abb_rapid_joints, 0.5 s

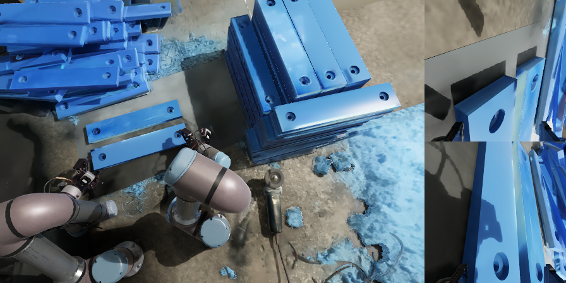R joints 44 -73 157 -189 -35 39, 464 -182 53, 70 46 -55, 62 0 79, 88. L joints 93 -59 149 -231 -117 93, 464 249 54, 72 -42 -56, 62 0 79, 88. Camera 58 -217 1265, 27 -8 -96, -30 -95 0
T_ROB_R: MoveAbsJ [44.0,-73.3,156.9,-189.2,-34.5,39.2], vmax, fine, tool0;
T_ROB_R: g_MoveTo 87.6;
T_ROB_L: MoveAbsJ [93.0,-58.6,149.0,-231.5,-116.7,92.8], vmax, fine, tool0;
T_ROB_L: g_MoveTo 87.6;

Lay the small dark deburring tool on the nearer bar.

T_ROB_R: MoveAbsJ [40.5,-105.9,154.5,-149.3,-33.8,33.3], vmax, fine, tool0;
T_ROB_L: MoveAbsJ [93.0,-83.2,150.8,-208.6,-116.7,92.9], vmax, fine, tool0;
